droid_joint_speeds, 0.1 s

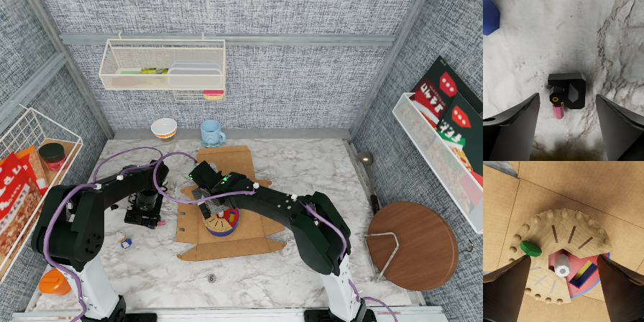R joints 50 120 97 -38 15 17, 337 45 83, 49 18 -85, 46 -88 8, 76. L joints -10 108 69 -55 -22 -101, 325 283 27, 1 38 -93, 100 1 1, 64. Camera -76 -17 806, 65 -2 -76, -2 -100 1

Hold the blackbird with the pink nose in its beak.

[0.00, 0.00, -0.01, 0.00, 0.00, 0.00, 0.10, 0.00, 0.00, 0.03, -0.02, 0.00, 0.01, 0.25]
